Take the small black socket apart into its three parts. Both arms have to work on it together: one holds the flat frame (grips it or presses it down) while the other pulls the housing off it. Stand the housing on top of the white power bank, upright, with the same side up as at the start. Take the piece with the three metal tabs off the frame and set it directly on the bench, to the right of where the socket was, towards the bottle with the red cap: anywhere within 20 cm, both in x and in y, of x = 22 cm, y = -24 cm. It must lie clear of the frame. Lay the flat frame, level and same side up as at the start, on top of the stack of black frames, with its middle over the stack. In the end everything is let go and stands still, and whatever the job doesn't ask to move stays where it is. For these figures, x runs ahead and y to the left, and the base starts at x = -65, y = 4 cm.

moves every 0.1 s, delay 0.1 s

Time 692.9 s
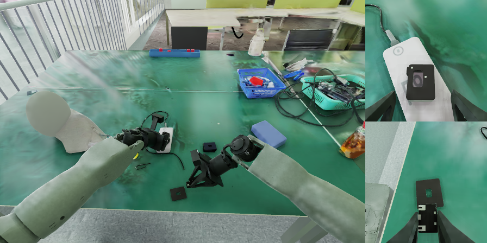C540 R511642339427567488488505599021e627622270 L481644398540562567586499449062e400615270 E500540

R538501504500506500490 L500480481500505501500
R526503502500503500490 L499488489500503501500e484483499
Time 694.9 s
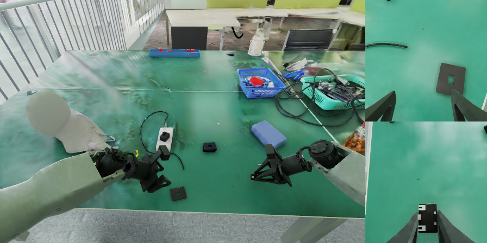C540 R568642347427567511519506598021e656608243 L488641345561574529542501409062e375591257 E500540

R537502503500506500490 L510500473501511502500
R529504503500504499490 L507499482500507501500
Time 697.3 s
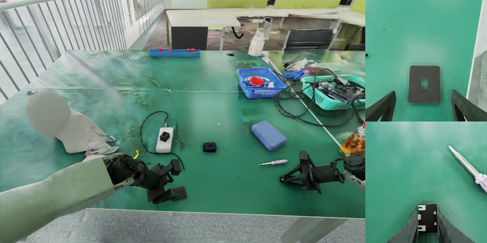C540 R600654351430567525539505592021e662602232 L496647337562577516522502403062e377591262 E500540

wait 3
R500501500500500500525 L503505501
R500501500500500500525 L505509501500501500500
R500501499500500500521 L507513501
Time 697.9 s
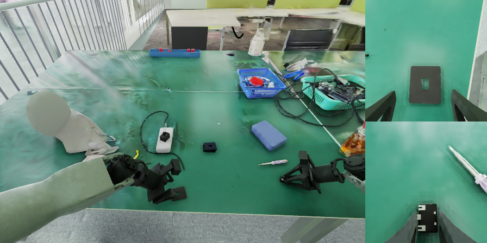C540 R600654351430567525539505592032e662602232 L496647338563576516522502403062e377591262 E500540

L508514500
R500492500 L507514500
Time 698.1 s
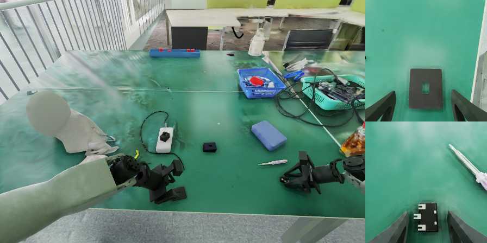C540 R600655351431567525539505592045e662602232 L497649338563576516522502402062e379592263 E500540

R500486500 L506516499
R501477499 L504516498
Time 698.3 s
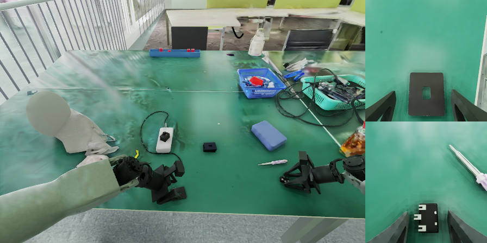C540 R600654351430567525539505592045e662602232 L499651339563576516522503402062e380593264 E500540

R505472499 L502513498
R506479499 L501509499
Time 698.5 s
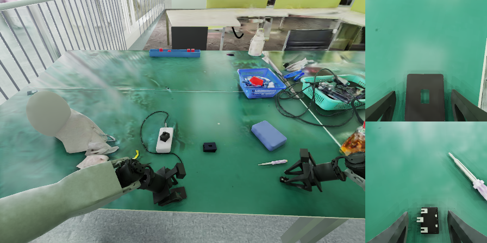C540 R600649351430567526539505592045e663600232 L499654338563576516522502402062e380595264 E500540

R507486497 L500506499
R507489495 L500504499
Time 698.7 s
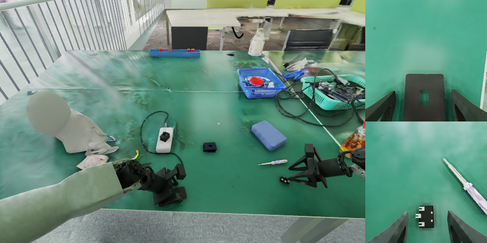C540 R602645351431567527539504592045e665598232 L500655339563576516522502402062e381595264 E500540

R506490494 L500503498
R507491496 L500503498
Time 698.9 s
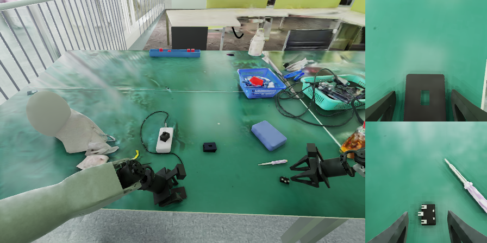C540 R602644350430567526539505592045e666596231 L500655339563576516522502402062e381595264 E500540

R506491498 L500503498
R504493497 L500502499
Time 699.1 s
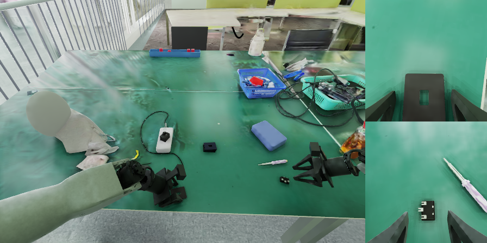C540 R604642350431567526539505592045e667595230 L500655338563576516522502402062e381595264 E500540

R504494496
R505493496
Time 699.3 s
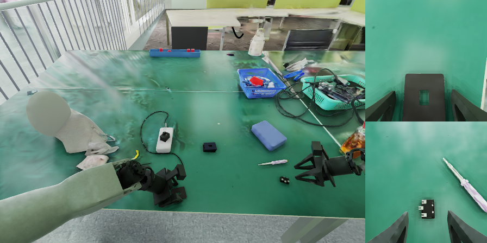C540 R605641349430567526539505592045e667593230 L500655338563576516522502402062e381595264 E500540

R505493497
R503495498
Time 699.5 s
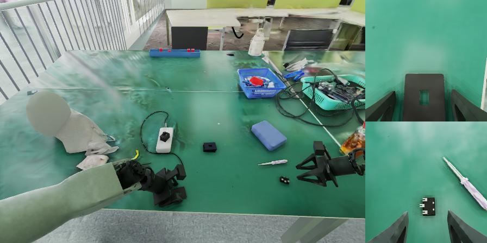C540 R606640349431567526539505592045e668592230 L500655338563576516522502402062e381595264 E500540

R500497499
R499499499
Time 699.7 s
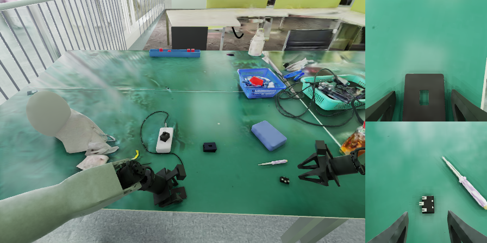C540 R606639349431567526539505592045e668591229 L500655338563576516522502402062e381595264 E500540

hold
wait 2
L500501499499501500460
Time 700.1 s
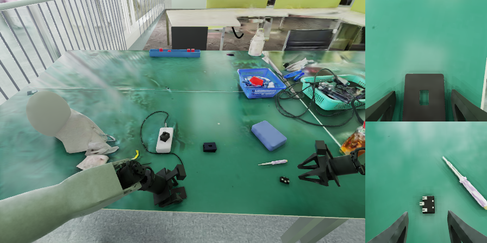C540 R606639349431567526539505592045e668591229 L500655338563576516522502402062e381595264 E500540

L500501499498501500460
L499501500498500501460
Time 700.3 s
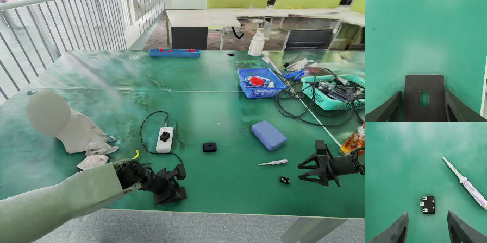C540 R606639349431567526539505592045e668591229 L500655338563576516521503402047e381595264 E500540

L499500500499500501460
L499500500499500500460
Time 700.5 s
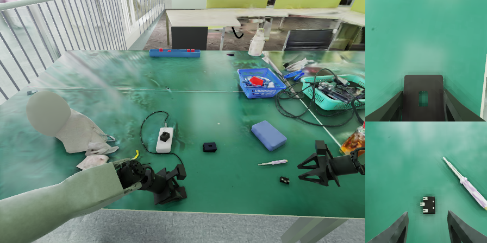C540 R606639349430567526539505592045e668591229 L500655338563576515521502402045e381595264 E500540

L499500500499500500460
hold
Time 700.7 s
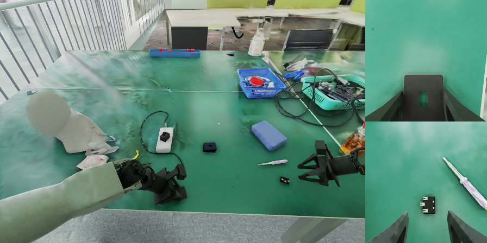C540 R606639349430567526539505592045e668591229 L500655338563576515521502402045e381595264 E500540

hold
hold
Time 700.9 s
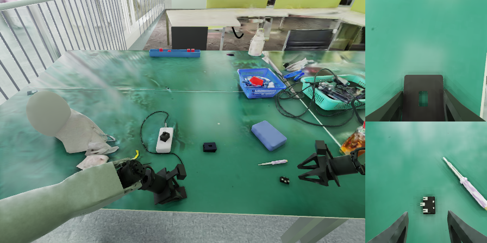C540 R606639349430567526539505592045e668591229 L500655338563576515521502402045e381595264 E500540

L499493500
L499485500
L501475501
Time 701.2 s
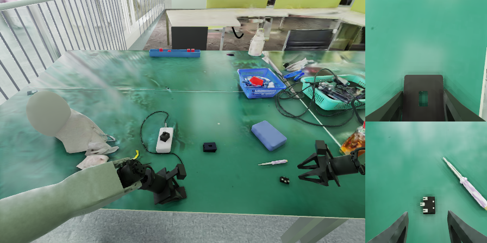C540 R606639349430567526539505592045e668591229 L500655338563577514521501402045e381595265 E500540

L504465503502502499490
L511464517503502499490
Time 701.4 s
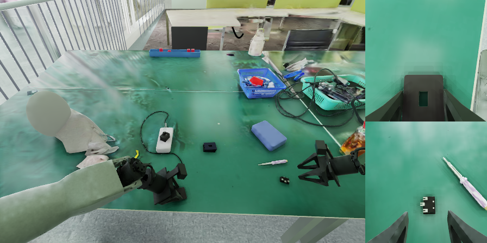C540 R606639349430567526539505592045e668591229 L500652337562577512520499402045e381594265 E500540

L517468530502502499490
L522480536502502498490
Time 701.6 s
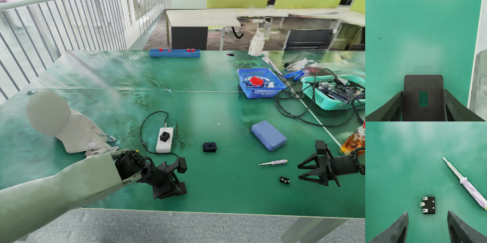C540 R606639349430567526539505592045e668591229 L500646340562578512519500402045e381592267 E500540

L528487535502503498490
L526492533502502499490
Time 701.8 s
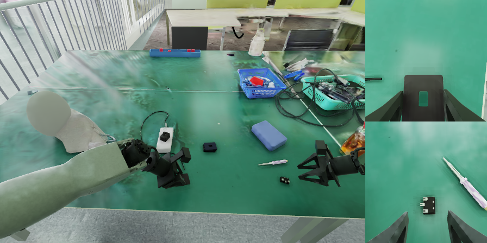C540 R606639349430567526539505592045e668591229 L504644347562578511518499402045e386593273 E500540

L525492534502502499490
L525492533502503498490
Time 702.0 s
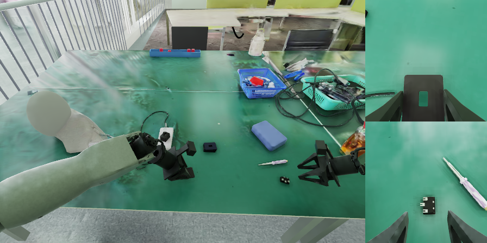C540 R606639349430567526539505592045e668591229 L508643353562578511518499402045e391594279 E500540

L524492534502502498490
L525492534502502499490
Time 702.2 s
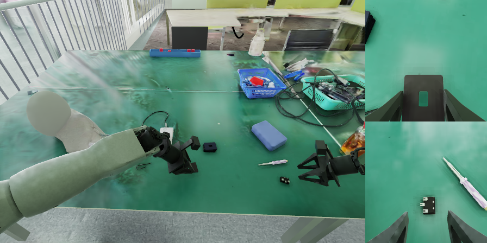C540 R606639349430567526539505592045e668591229 L512643359562578510517499401045e396594284 E500540

L525492534502503499490
L526491534503503498490
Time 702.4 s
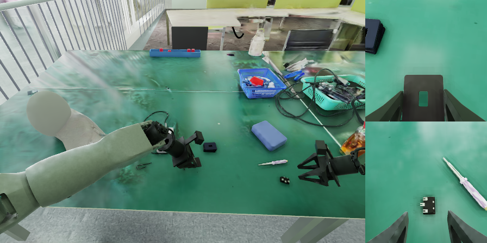C540 R606639349430567526539505592045e668591229 L516644365562578509516499401045e401594288 E500540

L526491535503503498490
L525492534502503499490
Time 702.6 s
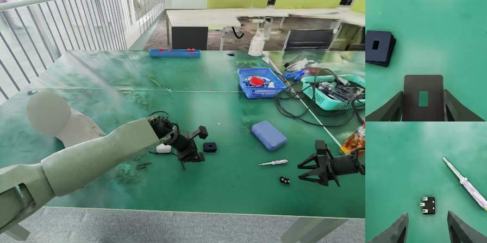C540 R606639348430567526539505592045e668591229 L520643372563577508514499401045e407594293 E500540

L525492533502502499490
L526491533502502498490
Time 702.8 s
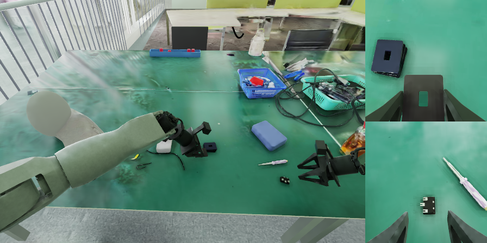C540 R606639348430567526539505592045e668591229 L523644378563578508513499401045e413593298 E500540

L525493531502503498490
L521494525502502499490
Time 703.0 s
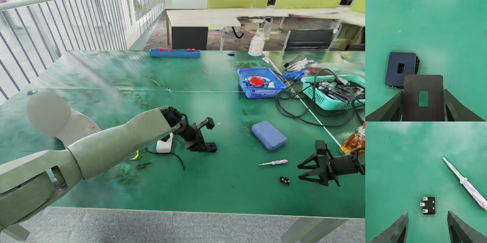C540 R606639348430567526539505592045e668591229 L527643384563577507512499401045e419593301 E500540

L517499518
L513503513502502499490
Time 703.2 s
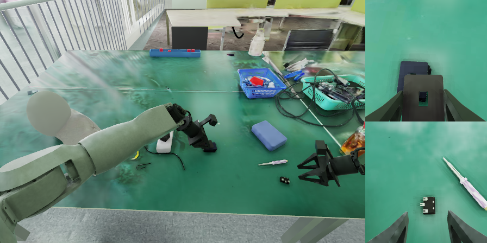C540 R606639348430567526539505592045e668591229 L531644389563577507511500401045e424592304 E500540

L510506511
L508503508
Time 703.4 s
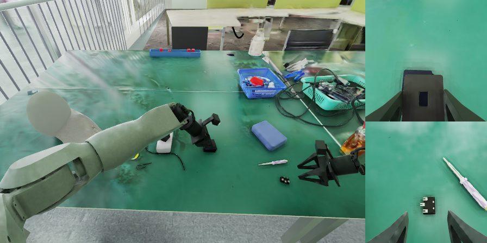C540 R606639348430567526539505592045e668591229 L533645391563577506510500401045e428592306 E500540

L506501505
L504502502
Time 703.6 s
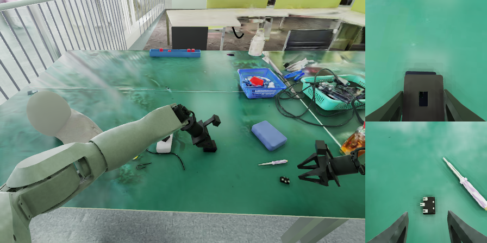C540 R606639348430567526539505592045e668591229 L534647392563577506510500401045e430593306 E500540

L502503501
L502504501
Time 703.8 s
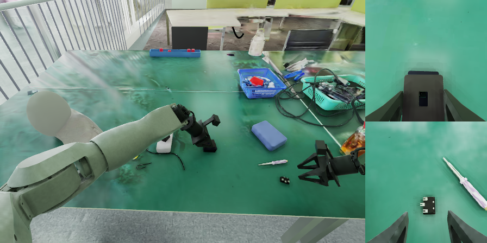C540 R606639348430567526539505592045e668591229 L534647393563577507510500401045e430593306 E500540

L503504500
L503504500
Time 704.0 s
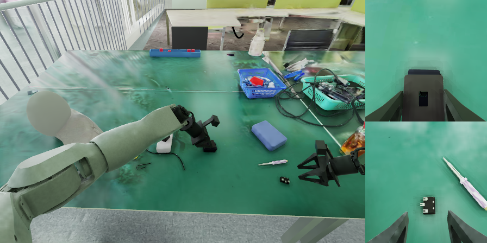C540 R606639348430567526539505592045e668591229 L533649393563577507510500401045e430593306 E500540

L504503500
L504500500
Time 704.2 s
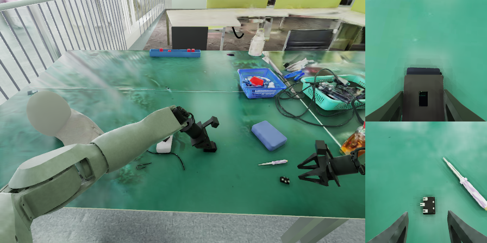C540 R606639348430567526539505592045e668591229 L533650393563577507510500401045e430594306 E500540

L503499500
L503498501
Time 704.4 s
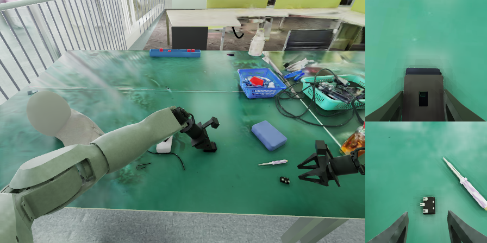C540 R606639348430567526539505592045e668591229 L533650393563577506510500401045e430594306 E500540

L503497501
L503497501
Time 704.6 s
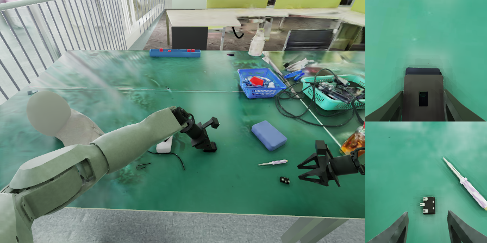C540 R606639348430567526539505592045e668591229 L533651393563577507510500401045e430594306 E500540

L502498500
L502498500
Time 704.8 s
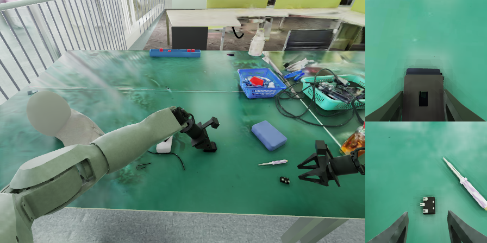C540 R606639348430567526539505592045e668591229 L533650393563577507510501400045e430594306 E500540

hold
L501499500500501500516
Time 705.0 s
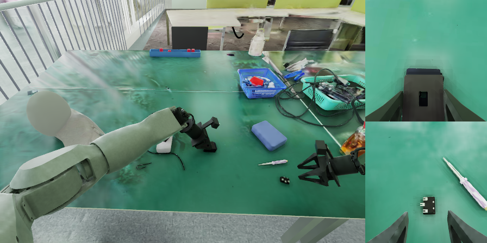C540 R606639348430567526539505592045e668591229 L533650393563577507510501400045e430594306 E500540

L500499500500501500516
L500497501500500499515
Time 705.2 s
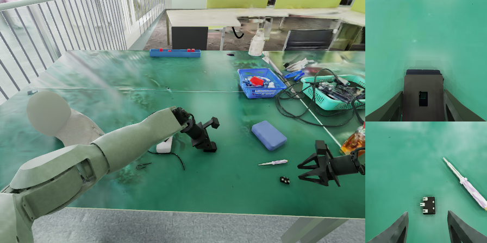C540 R606639348430567526539505592045e668591229 L534650393564577507509501400051e430594306 E500540

L500497500
L499491500
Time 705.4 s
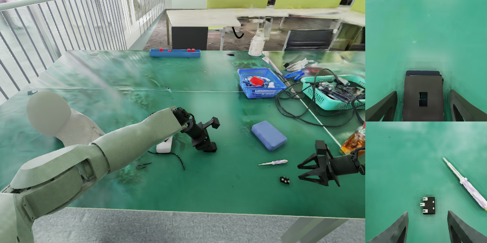C540 R606639348430567526539505592045e668591229 L534650393564577507509501400059e431594306 E500540

L499484500
L493473499
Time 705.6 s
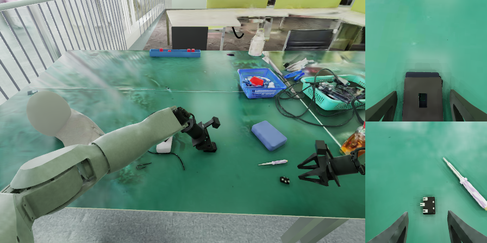C540 R606639348430567526539505592045e668591229 L535649392564577507509501400059e430594306 E500540

L486465500
L476466503
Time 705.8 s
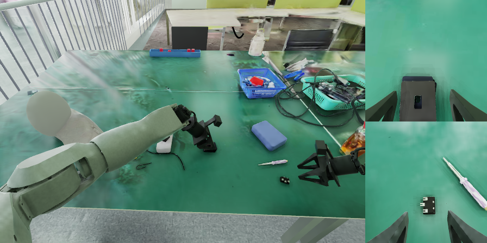C540 R606639348430567526539505592045e668591229 L535644391564576506508501400059e429592306 E500540

L472471503
L476481501
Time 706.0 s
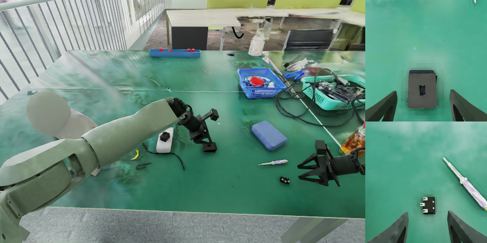C540 R606639348430567526539505592045e668591229 L530638392565576506508502400059e425589306 E500540

L482486499
L490493499
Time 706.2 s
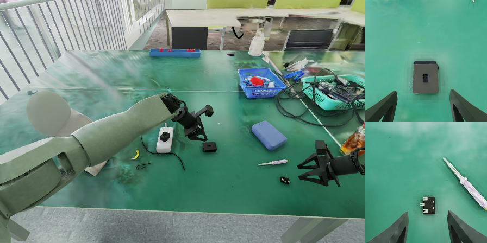C540 R606639348430567526539505592045e668591229 L525634392564576507509502400059e421587305 E500540

L496497499
L501498499
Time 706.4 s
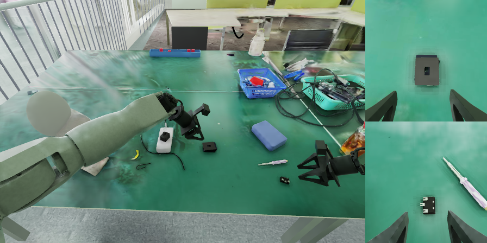C540 R606639348430567526539505592045e668591229 L523634392564576508510502400059e419587304 E500540

L501498499
L501498500
